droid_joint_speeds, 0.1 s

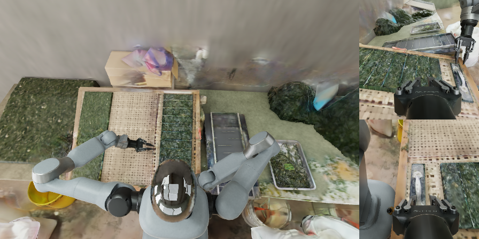R joints 28 54 -118 140 59 -23 33, 214 -13 109, 24 53 -81, 96 -1 28, 35. L joints 121 10 -55 -107 -53 -13 46, 377 170 229, 11 -83 -54, -99 -5 -13, 19. Camera -128 -16 1388, 54 2 -84, 5 -100 1

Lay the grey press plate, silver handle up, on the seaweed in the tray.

[-0.06, 0.07, 0.04, 0.00, 0.00, -0.03, 0.07, 0.64, -0.02, -0.03, 0.01, 0.02, 0.01, 0.00, 0.04, 0.81]
